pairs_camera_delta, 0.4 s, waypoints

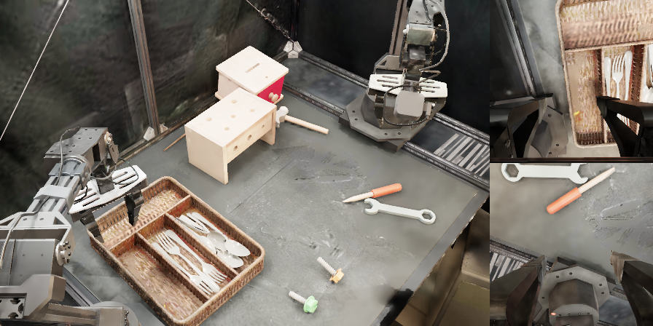R 327 -85 1088, 0 71 70, -98 -14 15, 59. L -247 128 974, 1 74 68, 79 -42 45, 58. Camera 917, 0 -72 -69

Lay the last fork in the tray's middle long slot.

R: position x=+0 y=+0 z=+0 grip=+1 | L: position x=+0 y=-3 z=+0 rotation rx=+0.4 ry=+0.1 rz=+0.2 grip=+1
